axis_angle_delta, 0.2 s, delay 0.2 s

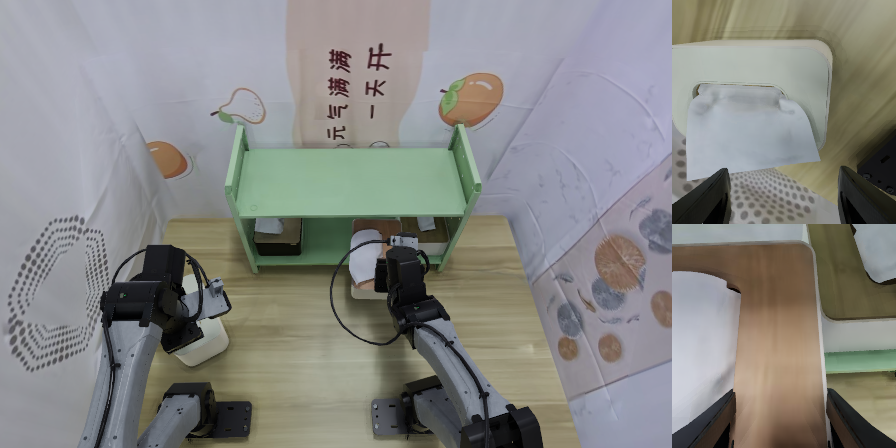R 306 -191 149, 80 -2 -59, -4 -100 -1, 48. L 150 252 189, 22 13 -97, -85 -47 -25, 59. Camera -135 -37 951, 57 -2 -82, -2 -100 1

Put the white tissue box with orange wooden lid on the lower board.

right position: 3.3 0.2 0.9; rotation: 0.31 -0.78 0.54 3.4; gripper: 0.6
left position: 0.0 0.0 0.0; rotation: -0.06 0.20 -0.98 0.1; gripper: 5.9
